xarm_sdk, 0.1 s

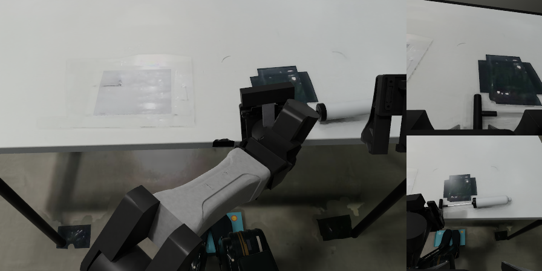R 345 -246 221, 73 2 -69, 1 -100 -1, 73. L 506 -95 21, 90 4 -43, 9 -99 9, 40. Camera 65 33 639, 57 -1 -82, -1 -100 0
right.set_servo_cartesian([344.9, -246.3, 220.8, -178.8, -46.7, -0.3])
right.set_gripper_position(842)
left.set_servo_cartesian([506.5, -95.0, 21.0, 167.6, -63.7, 16.1])
left.set_gripper_position(455)

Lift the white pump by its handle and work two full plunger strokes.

right.set_servo_cartesian([344.9, -246.3, 220.6, -178.8, -46.7, -0.3])
left.set_servo_cartesian([519.2, -99.5, 13.2, 166.8, -63.1, 15.9])
left.set_gripper_position(453)
